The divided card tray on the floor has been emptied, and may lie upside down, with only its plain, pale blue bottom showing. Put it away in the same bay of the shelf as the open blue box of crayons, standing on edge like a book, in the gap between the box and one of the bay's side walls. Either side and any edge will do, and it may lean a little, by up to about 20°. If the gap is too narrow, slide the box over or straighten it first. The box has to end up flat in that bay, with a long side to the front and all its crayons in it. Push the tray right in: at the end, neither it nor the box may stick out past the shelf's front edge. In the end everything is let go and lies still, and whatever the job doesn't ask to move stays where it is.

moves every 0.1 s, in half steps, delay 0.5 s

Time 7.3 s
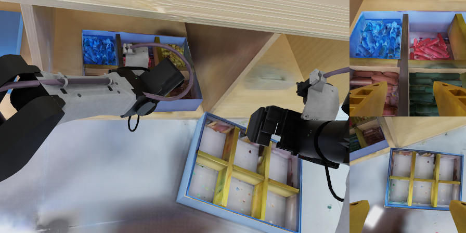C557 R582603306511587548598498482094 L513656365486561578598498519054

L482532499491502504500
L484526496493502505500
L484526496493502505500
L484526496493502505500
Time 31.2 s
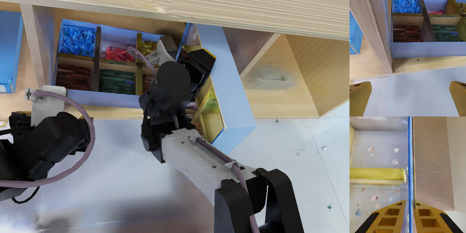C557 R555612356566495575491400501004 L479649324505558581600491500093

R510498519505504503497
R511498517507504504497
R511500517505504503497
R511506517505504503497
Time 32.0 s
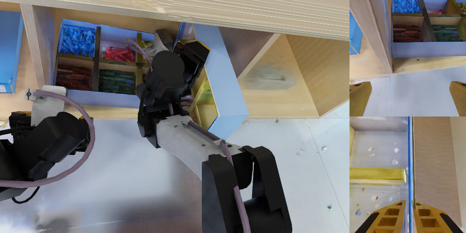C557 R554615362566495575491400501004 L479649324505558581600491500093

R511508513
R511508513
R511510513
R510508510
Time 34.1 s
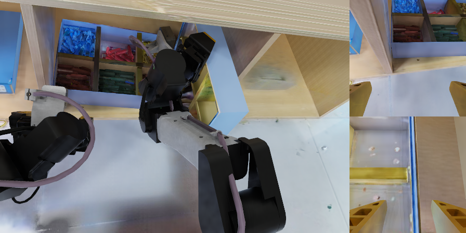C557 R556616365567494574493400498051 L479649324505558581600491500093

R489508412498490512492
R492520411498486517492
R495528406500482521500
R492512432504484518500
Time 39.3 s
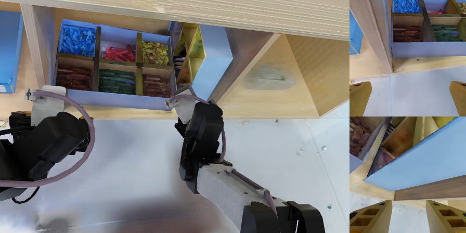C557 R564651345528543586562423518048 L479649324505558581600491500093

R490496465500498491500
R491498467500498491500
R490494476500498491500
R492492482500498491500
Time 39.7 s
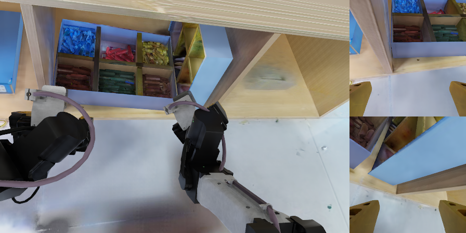C557 R563651341528543586562424518069 L479649324505558581600491500093

R491492484500496491500
R491492484499496493500
R491492484499496493500
R493494487499498493500
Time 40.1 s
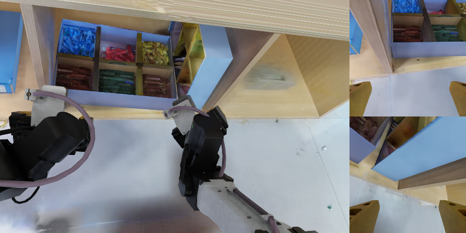C557 R563652338528543586562423518069 L479649324505558581600491500093

R496502491498498492500
R499506493497500494500
R502502496
hold
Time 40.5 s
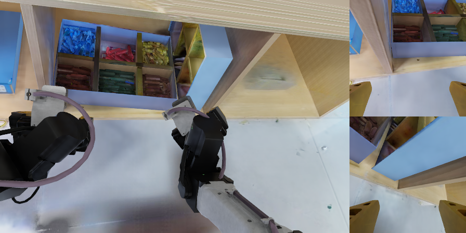C557 R562650338528542587561423517069 L479649324505558581600491500093

hold
hold
hold
hold
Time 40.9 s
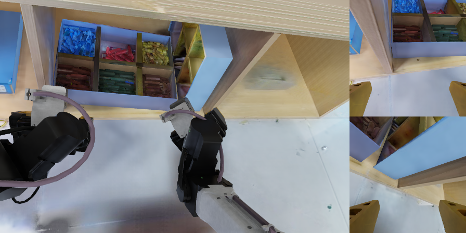C557 R562651336529542586559421519069 L479649324505558581600491500093

hold
hold
hold
hold
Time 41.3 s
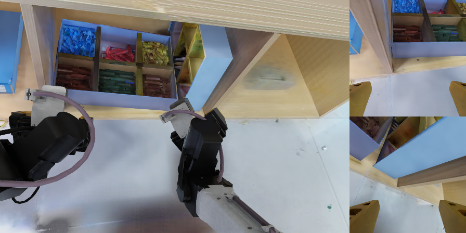C557 R562651336529542586558421519069 L479649324505558581600491501093

hold
hold
hold
hold
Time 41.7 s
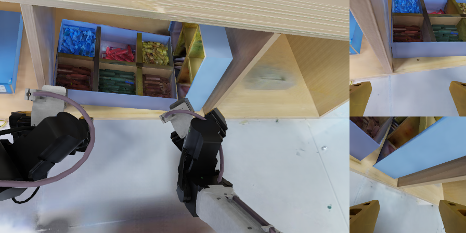C557 R562651336529542586558421519069 L479649324505558581600491501093

hold
hold
hold
hold
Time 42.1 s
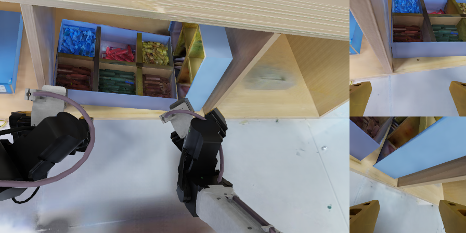C557 R562651336529542586558421519069 L479649324505558581600491501093

done
